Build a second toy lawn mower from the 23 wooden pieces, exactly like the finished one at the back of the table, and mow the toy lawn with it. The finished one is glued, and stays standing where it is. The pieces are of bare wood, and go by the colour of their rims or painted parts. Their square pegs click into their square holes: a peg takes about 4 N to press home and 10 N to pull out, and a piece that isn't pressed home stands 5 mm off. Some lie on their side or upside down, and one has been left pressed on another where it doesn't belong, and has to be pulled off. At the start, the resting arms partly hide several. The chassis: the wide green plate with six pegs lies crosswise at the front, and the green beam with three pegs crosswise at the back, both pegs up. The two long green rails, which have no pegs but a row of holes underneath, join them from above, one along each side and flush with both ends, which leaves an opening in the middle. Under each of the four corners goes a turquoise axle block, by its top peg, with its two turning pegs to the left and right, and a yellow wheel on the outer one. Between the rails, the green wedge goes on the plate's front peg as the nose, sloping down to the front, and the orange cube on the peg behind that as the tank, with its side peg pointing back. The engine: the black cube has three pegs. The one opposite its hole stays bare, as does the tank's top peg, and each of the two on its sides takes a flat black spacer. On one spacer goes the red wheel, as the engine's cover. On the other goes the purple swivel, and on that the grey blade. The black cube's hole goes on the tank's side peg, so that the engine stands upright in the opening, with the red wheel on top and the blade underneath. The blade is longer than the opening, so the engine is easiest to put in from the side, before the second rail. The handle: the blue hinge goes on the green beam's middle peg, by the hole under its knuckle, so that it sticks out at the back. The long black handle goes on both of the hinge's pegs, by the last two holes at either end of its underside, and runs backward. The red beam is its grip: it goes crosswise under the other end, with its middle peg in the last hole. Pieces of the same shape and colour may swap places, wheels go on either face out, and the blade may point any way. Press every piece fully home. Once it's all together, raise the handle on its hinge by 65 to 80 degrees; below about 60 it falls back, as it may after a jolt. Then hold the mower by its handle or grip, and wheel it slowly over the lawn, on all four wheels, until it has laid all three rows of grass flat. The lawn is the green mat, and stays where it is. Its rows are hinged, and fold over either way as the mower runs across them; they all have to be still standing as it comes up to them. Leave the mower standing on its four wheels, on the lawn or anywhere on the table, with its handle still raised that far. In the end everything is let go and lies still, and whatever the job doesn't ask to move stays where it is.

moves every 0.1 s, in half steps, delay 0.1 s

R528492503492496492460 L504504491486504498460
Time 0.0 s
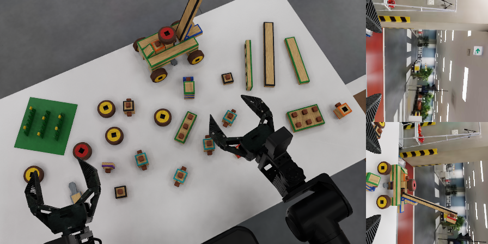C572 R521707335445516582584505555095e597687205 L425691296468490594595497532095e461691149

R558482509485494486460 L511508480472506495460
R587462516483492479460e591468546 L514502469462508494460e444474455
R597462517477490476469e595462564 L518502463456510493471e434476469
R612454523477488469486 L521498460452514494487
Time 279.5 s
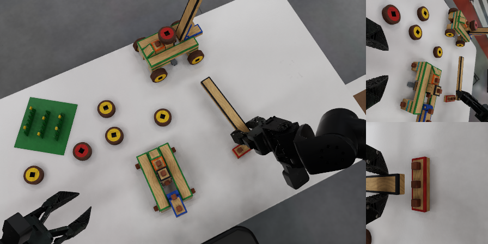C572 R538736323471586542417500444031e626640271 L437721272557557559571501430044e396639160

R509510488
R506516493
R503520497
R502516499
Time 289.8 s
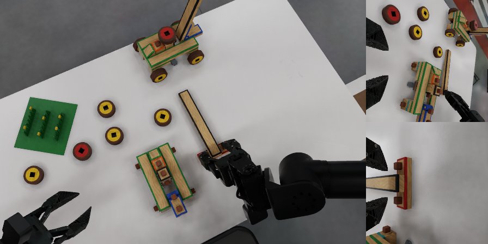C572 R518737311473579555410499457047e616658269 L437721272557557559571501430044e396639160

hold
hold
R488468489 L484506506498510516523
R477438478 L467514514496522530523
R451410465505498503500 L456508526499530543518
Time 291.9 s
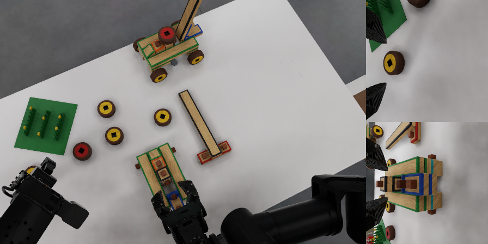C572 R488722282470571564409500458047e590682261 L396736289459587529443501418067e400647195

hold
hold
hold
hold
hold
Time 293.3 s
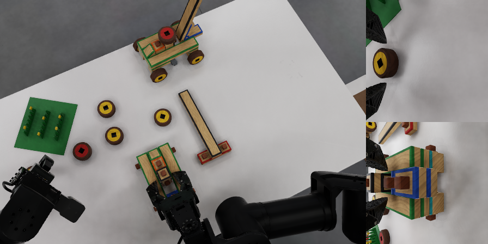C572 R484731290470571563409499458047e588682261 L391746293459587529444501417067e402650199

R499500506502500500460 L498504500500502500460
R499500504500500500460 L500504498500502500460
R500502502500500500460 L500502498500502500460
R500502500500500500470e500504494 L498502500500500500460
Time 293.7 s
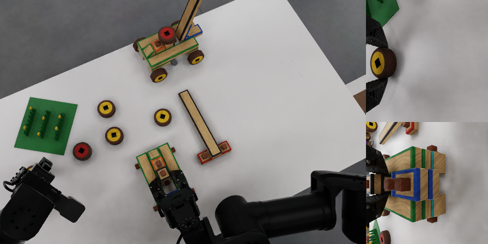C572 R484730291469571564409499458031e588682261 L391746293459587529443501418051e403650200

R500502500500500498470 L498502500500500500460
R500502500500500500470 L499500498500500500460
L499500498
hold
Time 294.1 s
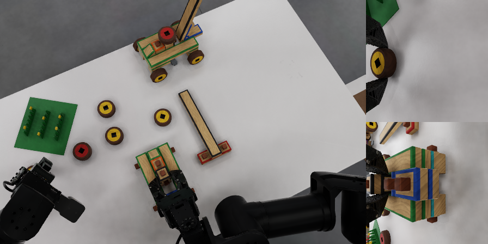C572 R483730291469571564409499458031e588682261 L391746293459587529443501418051e403650199

hold
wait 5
R503474503498502501490 L506468500500498494490
R503446505497504505490 L513434499501496488490
R502444532495512521490 L549418502504492468490
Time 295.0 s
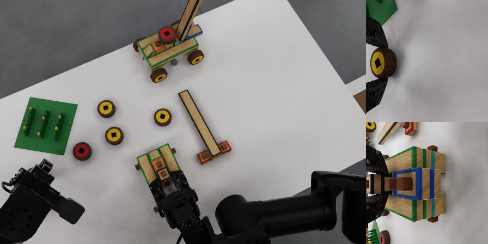C572 R484727290470572562409497459031e590681261 L392742291463589527444502417051e401648197

R504458555490518532490 L589426498505488450490
R518486567487522534490 L616440493504486443490
R516498566487522534490 L625450489504484443490
R516506558486520529490 L633464482505484441490
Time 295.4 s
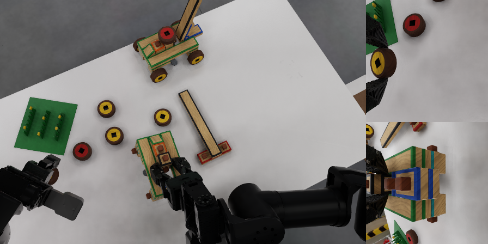C572 R485722301460569560408471472031e596680260 L415730289497596527458524412051e398644191

R515502553489518526490 L634470483505484441490
R510498534496512515490 L635476481502486443490
R507498514499504504490 L636480483502486445490e507532473
R500496502 L630488486501486447490e512538478
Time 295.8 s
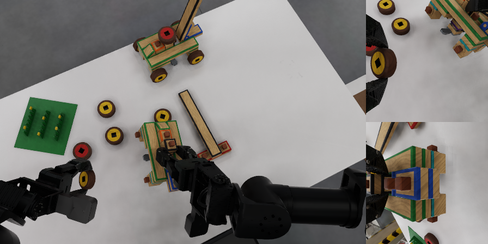C572 R487724307457568560410460481031e600679258 L442725286533589531482539410051e398647186

R499492504 L629494490501488449490
R499492504 L608508499501492463490
R499492504 L593520507500494477490
R500494502 L552514505499498489490
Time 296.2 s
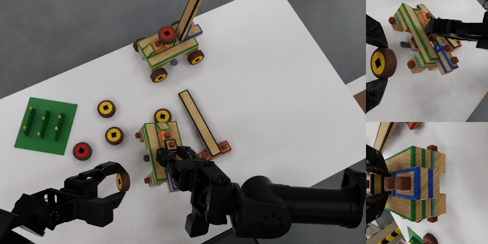C572 R487723308457568560410460481031e600679258 L464726286553577536500542409051e400653184

R500496502 L523504500
hold
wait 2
L509506504500498498490
L519514505502496499490
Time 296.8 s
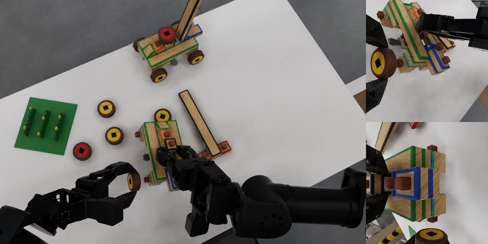C572 R487723308457567560411460481031e600679258 L467727286555576536500542409051e402656185

L522514504
L521508499
L512502501
L506502500
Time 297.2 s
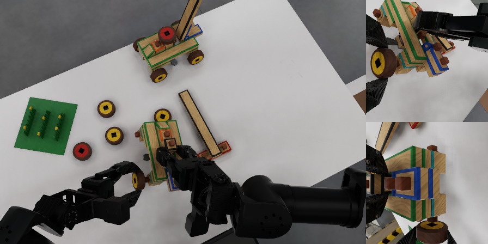C572 R487723308457567560411460481031e600679258 L470728286555575537502543410051e402657186

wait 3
L504500499
L505500497
L507502498
L506502500
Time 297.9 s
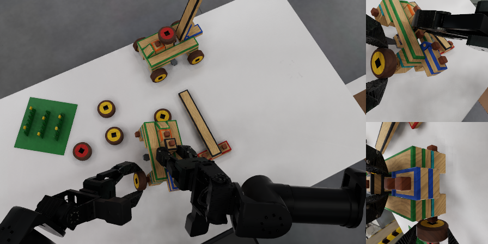C572 R487723308457567560411460481031e600679258 L470729286555575537501543410051e403657186

L506502501
L508502502500500498490
L508504502
L506504500501498496490
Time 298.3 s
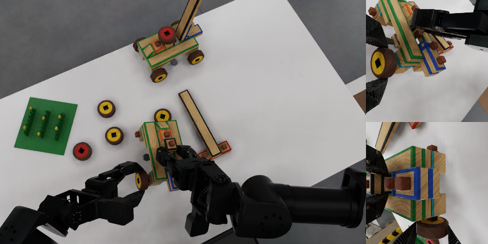C572 R487723308457567560411460481031e600679259 L472729286555575537502543410051e403658186

L508504500501498494490
L507506498501498494490
L509506498501496494490
L511506497501496494490
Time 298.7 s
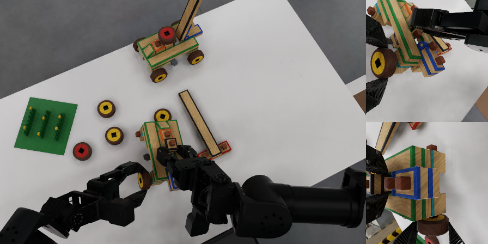C572 R487723308457568560410460481031e600679259 L473730287557572539505545411051e403659185

L511506497501498494490
L513506497501498494490
L516506496
R497498497 L517504496
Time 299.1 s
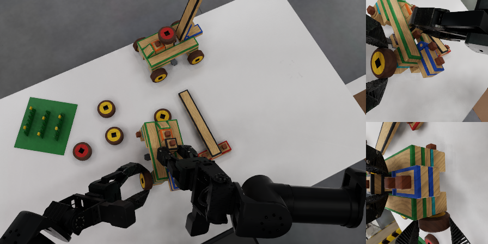C572 R487723308457568560410460481031e601679258 L474731287558570542508546412051e404660184

R497498497 L519504497
R497496497 L522504495
R495496497 L524504496
R493496496 L524504496
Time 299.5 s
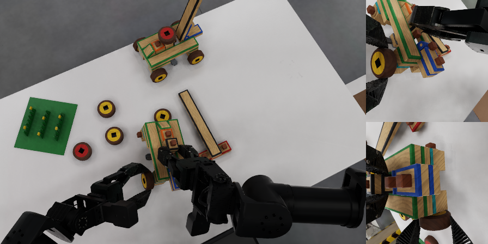C572 R488724308458568560410461481031e601679258 L475732287558570542509546411051e404661185

R493496496 L524504496
R493496496 L525502498
R491494496 L500500500500500500490
R491494494 L500500500
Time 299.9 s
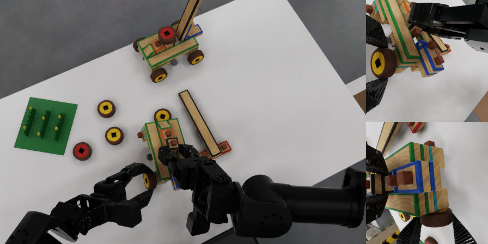C572 R488724309459568561410461482031e601679258 L476733287557570542509546411051e405661185

R489494493
R491494494 L504500499
R491494494 L487490501496504507490
R491494494 L471480501492510516490
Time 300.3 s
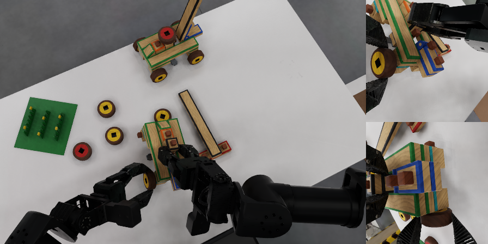C572 R488724308458568560410461481031e601679258 L475733287557572541507545411051e405661186

R495494497 L478482505495508511490
L490490508
R504504501 L497498503
R504504501 L497498503
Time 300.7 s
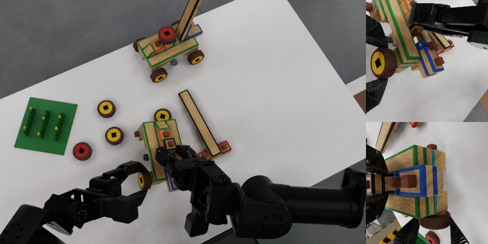C572 R487722308456567560411459481031e600679258 L473731287555575537502543410051e404659187

R502504500 L497498503
R502504500 L497498503
hold
hold
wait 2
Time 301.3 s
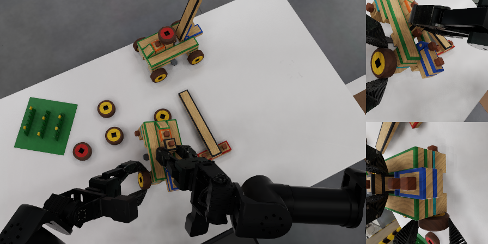C572 R487723308457567560411459481031e600679258 L473731287554575537502543410051e404659187

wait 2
L500500500500500500517
L500498500500500500517
L500498500500500500515
L500500498500500500507
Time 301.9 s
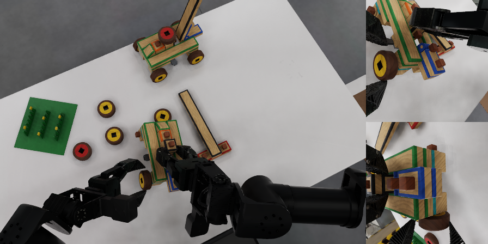C572 R487723308457568560410460481031e600679258 L472730288554575537502543410065e404659187

L496492493
L489482487
L471462478
L459448473
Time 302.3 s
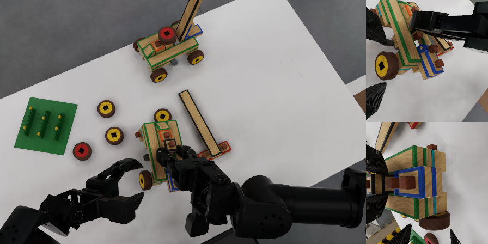C572 R487723308457568560410460481031e600679258 L470727285554575537502542409067e402657185

L471462484
L491486496
L503500497
L503500497
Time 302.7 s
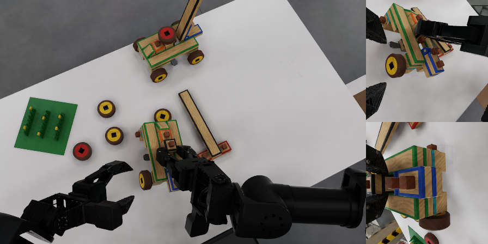C572 R487723308457567560411460481031e601678259 L466722284554575537502543410067e400653182

L503500497
L503502497
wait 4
R524486519 L498504514514510512500
R548472537 L496506530527522523500
R575460561 L503506544535532532500
R586456568 L508506550540536537500
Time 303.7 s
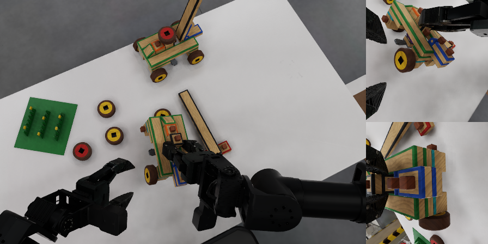C572 R494718313456568559411458481031e608672261 L466723288548577542482556419067e401654185

R598450577 L511510552542538544500
R603446580 L507514551543538550500
R604446578 L500520549539538556500
R600448575 L492526546534536560500
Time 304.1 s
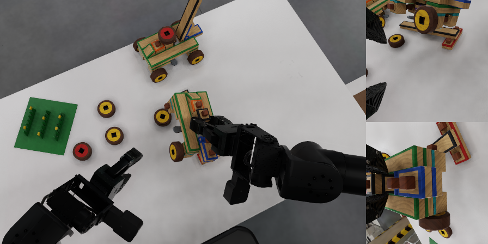C572 R512708328455567559411458481031e622655265 L466726299533577555441562448067e403655192

R586458566 L476532545529530565500
R574464558e536420497 L462538544526526569500
R545482532 L447538538520520567500
R521496514 L438536532514514568500
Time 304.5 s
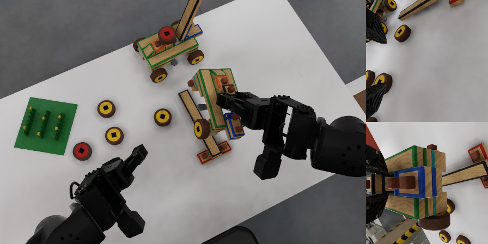C572 R525701338456567560411459481031e630640265 L458733308506575566409532472067e406656200

R504504499 L443528531507508560500e524516535
L453524529504504550500e528518536
L477512517502502525500
L497506503500502506500
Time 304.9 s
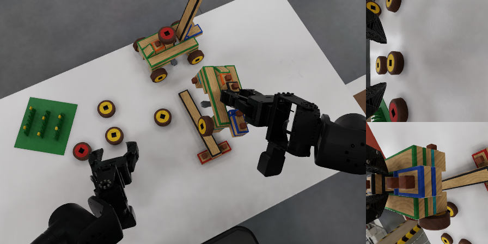C572 R526701338457567560411459481031e631638265 L449738313483571569403500477067e410658206

hold
hold
L496512515
L493524529498498500500
L491534535
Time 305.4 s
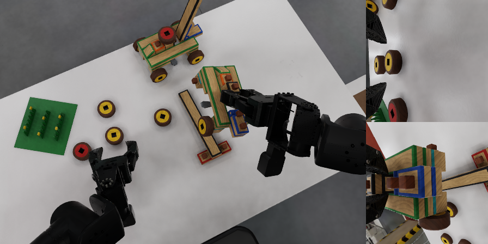C572 R526701338457567560411459481031e631638265 L448740316483571569403500476067e412659208

L492536537
L491528529
L496522517
L498514510
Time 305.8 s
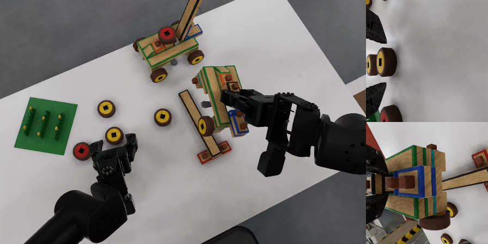C572 R526701338457567560411459481031e631638265 L446745322483571568403500476067e416661212

L501508504
L502504500500500500460
L504502501500500500460
L504502501500500500460
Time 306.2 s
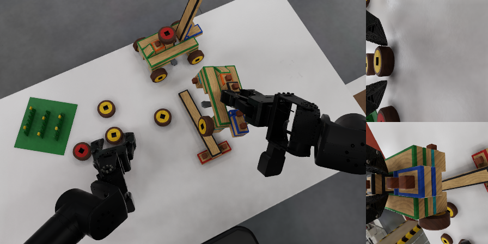C572 R526701338457567560411459481031e631638265 L446746322483571568403500476051e417661213

L502502500500500500460
L502502499500500500460
L502500500500500500460
hold
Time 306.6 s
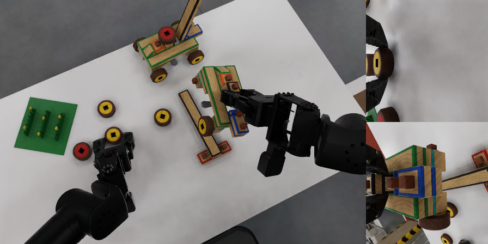C572 R526701338457567560411459481031e631639265 L446746322483571568403500476051e417661213

hold
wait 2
R477510476502494499490 L499470498500492494490
R455520449503488497490 L500440494497486487490
R427532415501478496490 L499432481493468469490
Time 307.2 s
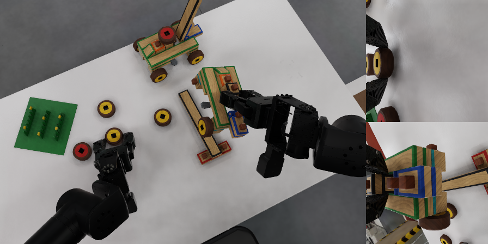C572 R523704334456568559410462477031e629642265 L447742321483573566404503471051e416661212

R415532404503474495490 L496442468491450454490
R407534396505472495490 L497460448487442447490
R402536392505470495490 L495474433485440445490
R401538388503470495490 L492480428487438445490
